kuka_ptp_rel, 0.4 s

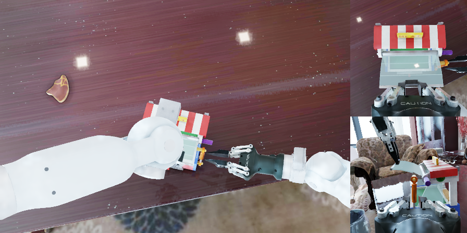R joints -13 29 -64 85 68 32 -35, 439 -105 126, 36 91 -18, 91 -39 -12, 19. L joints -53 -67 91 -106 -161 29 -52, 445 10 200, 18 -8 -98, -42 -91 0, 26. Camera 183 38 1148, 35 -7 -93, -19 -98 0

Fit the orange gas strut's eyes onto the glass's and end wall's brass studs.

R: PTP_REL {A1 -4.03, A2 -2.34, A3 5.02, A4 0.21, A5 -0.43, A6 -0.43, A7 -2.93}
R: GRIP(19.1)
L: GRIP(15.9)
